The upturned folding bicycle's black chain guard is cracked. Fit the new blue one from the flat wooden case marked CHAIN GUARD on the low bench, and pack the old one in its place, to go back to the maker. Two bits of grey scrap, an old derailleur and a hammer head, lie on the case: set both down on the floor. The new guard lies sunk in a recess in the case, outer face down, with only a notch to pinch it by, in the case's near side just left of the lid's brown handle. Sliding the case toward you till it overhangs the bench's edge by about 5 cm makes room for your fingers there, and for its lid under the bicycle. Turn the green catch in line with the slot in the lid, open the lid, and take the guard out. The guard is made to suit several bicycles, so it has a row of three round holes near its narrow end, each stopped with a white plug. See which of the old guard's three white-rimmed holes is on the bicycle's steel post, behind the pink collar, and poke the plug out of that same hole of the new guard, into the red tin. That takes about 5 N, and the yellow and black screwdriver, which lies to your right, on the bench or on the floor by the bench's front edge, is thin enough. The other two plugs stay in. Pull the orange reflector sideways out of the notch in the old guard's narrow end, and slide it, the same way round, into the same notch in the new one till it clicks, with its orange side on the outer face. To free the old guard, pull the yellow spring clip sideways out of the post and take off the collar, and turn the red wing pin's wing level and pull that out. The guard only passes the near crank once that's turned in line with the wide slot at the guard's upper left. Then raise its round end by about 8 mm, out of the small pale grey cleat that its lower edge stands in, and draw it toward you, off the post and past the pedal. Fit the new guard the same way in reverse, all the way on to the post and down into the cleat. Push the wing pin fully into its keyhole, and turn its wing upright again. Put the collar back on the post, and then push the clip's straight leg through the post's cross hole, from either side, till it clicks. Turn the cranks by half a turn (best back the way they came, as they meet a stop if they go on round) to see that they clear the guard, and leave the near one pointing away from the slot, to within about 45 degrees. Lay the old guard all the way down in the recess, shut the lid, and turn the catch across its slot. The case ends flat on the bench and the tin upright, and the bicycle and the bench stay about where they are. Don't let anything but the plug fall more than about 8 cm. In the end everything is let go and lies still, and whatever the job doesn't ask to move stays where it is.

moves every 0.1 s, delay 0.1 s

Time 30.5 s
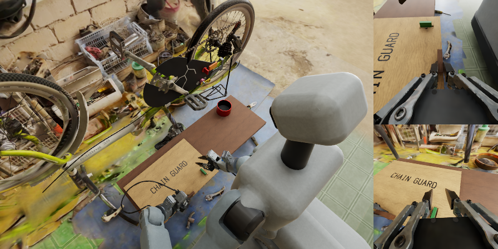C557 R514800390426557535543500590033e647741407 L507817346553567551569500427012e487717235

R510496502506490506500e520481510 L514499492e505498494
R510493500508486508500 L503499499e504502498
R517497504509485506500 L501499500
R515496503510485506500
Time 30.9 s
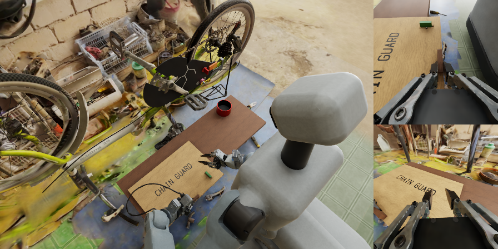C557 R518797390415545526526494596033e656732413 L511817343554567550568500427012e488715232

R514493504512485506500
R515495504512485504500
R515496504513485503500
R514494504514486503500
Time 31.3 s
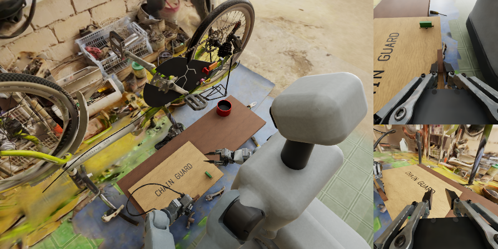C557 R524794390407535512505479598033e662721418 L512817342554567550568500427012e488715232

R514495504514486502500
R514494504515486502500e512481504
R514494505516488501500e512482502
R514495504516489501500
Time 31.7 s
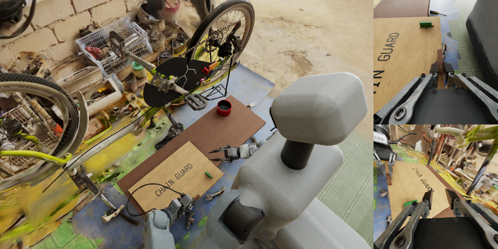C557 R529791391405530500486458590033e666713421 L512817342554567550568500427012e488715232

R514495502516489500500
R513494502516489500500
R513493502516489499500
R513493502517489499500
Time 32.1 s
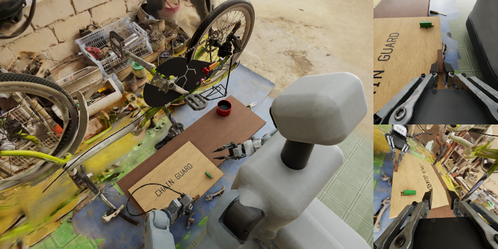C557 R535790392405531491473439574033e670706423 L512817342554567550568500427012e488715232

R513493502517489499500
R512493501517490499500
R507495501510494500500
R506495500508495500500
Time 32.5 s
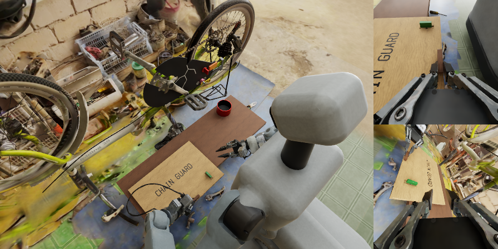C557 R540787392408536486462424554033e672698424 L512817342554567550568500427012e488715232

R508496500510493500500
R508496501510494499500
R504497500506496499500
R503496499505497500500
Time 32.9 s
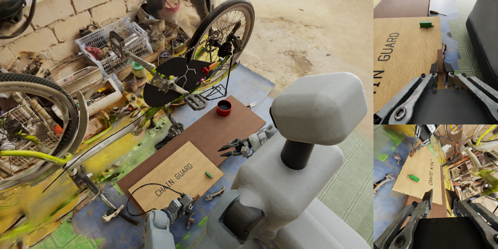C557 R543786393409539483458419540033e674694424 L512817342554567550568500427012e488715232

R504497500506496500500
R505497501507495500500
R505496501507495500500
R505496501506496500500
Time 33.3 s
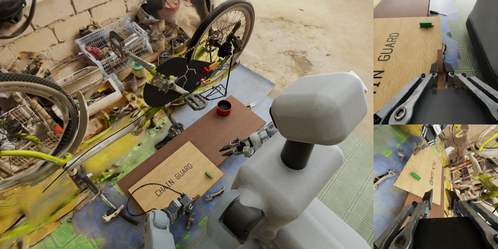C557 R545786392411540481455416530033e675692424 L512817342554567550568500427012e488715232

R502497500503498500500
hold
hold
hold
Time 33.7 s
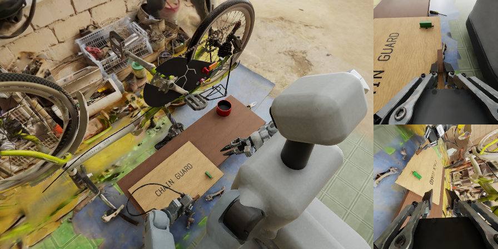C557 R546785392411541480455415526033e675690424 L512817342554567550568500427012e488714232

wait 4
R498502500 L499486501495501496490
R497503499500499500500 L498471502491501492490
R496503499 L497471503492501493490
R498502500 L495472505492500493490
L494468506490500491490
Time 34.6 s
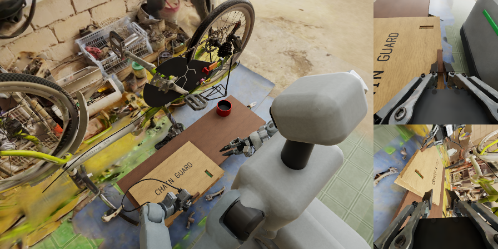C557 R545786392411541480454415526033e675691424 L511807343561567543567485427012e484713234

L494472506492501493490
L492473508492500493490
L490469510490500491490
L491474509492500492490
